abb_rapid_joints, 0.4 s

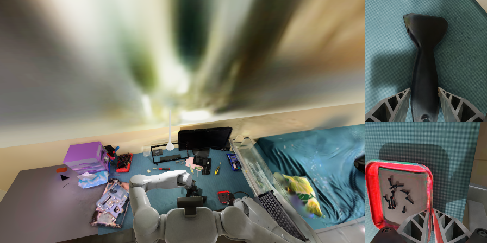R joints -2 31 -48 -131 157 -4 -35, 169 -325 20, 27 18 -94, -94 -13 -30, 2. L joints 30 -64 6 -102 -13 39 -50, 243 -70 15, -18 -34 -92, -89 46 0, 31. Camera -78 46 1248, 67 -4 -74, -5 -100 1
T_ROB_R: MoveAbsJ [-2.1,30.5,-47.7,-130.6,156.7,-4.2,-34.9], vmax, fine, tool0;
T_ROB_R: g_MoveTo 2.5;
T_ROB_L: MoveAbsJ [30.2,-63.7,5.8,-101.9,-12.9,39.4,-50.1], vmax, fine, tool0;
T_ROB_L: g_MoveTo 31.0;

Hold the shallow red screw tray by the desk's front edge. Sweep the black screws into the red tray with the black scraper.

T_ROB_R: MoveAbsJ [-2.1,30.4,-47.7,-130.5,156.7,-3.8,-34.9], vmax, fine, tool0;
T_ROB_R: g_MoveTo 16.4;
T_ROB_L: MoveAbsJ [30.1,-63.6,5.7,-102.1,-12.9,39.4,-50.1], vmax, fine, tool0;
T_ROB_L: g_MoveTo 49.7;
